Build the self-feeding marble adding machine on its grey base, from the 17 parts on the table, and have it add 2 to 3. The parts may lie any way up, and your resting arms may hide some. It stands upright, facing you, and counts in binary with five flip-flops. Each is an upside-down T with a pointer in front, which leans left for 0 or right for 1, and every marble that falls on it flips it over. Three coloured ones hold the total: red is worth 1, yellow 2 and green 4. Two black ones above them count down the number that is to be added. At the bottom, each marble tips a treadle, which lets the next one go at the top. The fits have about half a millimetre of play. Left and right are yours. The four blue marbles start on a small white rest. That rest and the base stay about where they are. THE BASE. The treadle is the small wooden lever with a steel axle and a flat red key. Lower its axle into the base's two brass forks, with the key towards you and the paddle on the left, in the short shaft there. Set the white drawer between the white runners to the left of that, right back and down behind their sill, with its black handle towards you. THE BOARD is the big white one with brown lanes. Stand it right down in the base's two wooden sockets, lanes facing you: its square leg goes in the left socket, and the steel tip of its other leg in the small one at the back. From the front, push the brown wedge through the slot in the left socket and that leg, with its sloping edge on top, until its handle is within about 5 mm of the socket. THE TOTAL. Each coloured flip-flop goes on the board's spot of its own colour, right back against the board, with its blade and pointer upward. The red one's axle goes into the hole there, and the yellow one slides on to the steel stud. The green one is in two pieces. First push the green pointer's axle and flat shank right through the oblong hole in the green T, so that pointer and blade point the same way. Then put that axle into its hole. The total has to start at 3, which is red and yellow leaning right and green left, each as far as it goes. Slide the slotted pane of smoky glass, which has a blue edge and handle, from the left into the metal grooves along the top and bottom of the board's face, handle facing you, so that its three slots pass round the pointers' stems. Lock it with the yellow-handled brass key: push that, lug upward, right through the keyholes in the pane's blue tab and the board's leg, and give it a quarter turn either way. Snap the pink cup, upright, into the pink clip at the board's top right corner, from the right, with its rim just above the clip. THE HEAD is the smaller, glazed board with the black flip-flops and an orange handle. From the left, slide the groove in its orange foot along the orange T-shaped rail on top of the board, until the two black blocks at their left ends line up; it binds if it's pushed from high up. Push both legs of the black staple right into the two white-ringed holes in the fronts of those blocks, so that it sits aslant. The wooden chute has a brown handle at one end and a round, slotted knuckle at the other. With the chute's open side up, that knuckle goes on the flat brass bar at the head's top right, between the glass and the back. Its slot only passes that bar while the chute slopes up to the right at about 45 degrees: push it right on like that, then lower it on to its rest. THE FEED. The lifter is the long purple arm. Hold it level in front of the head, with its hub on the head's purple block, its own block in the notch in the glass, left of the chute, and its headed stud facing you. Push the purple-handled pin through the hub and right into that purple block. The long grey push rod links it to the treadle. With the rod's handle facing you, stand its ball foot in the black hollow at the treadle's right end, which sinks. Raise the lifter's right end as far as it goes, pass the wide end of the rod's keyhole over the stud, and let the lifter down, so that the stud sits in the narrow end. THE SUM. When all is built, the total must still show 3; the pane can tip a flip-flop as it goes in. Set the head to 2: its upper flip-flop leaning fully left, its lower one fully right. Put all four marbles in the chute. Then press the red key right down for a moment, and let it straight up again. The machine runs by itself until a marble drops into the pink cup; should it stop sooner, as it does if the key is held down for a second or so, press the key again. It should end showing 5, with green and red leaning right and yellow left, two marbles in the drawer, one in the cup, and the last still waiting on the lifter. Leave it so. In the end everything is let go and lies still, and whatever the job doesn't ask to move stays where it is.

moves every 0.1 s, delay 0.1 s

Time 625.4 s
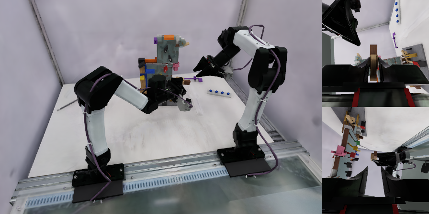C540 R541619454439579503517517403040 L524629452577508563482598509026

L506477498507499494490
L504476500506499494490
L502477502506499494490
L501477503506498494490
L500477504506498494490
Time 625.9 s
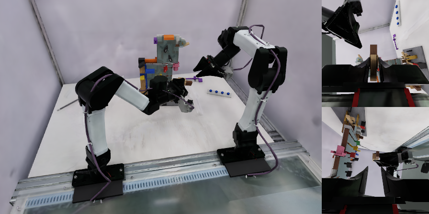C540 R541619454439579503517517403040 L525629450578508562482598511026

L500477504505498494490
L500477504505498494490
L500479503505498494490
L500483502504498495490
L500491501502499497490
L500497500
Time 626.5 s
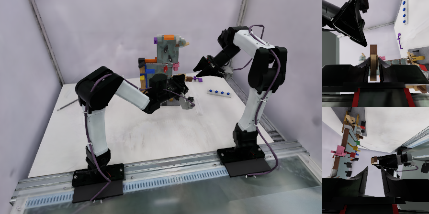C540 R541619454439579503517517403040 L525624451577501564486598515026

hold
L500502500
L500502500
L500502500
L500502500
L500502500
L500502500
L500502500
L500502500
L500502500
L500502500
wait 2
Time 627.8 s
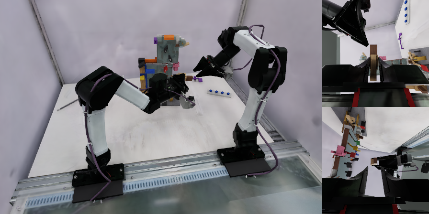C540 R541619454439579503517517403040 L525623451577500564487598515026

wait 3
R494505498
R488509497
R487511496
R485513497499501501500
R487511500
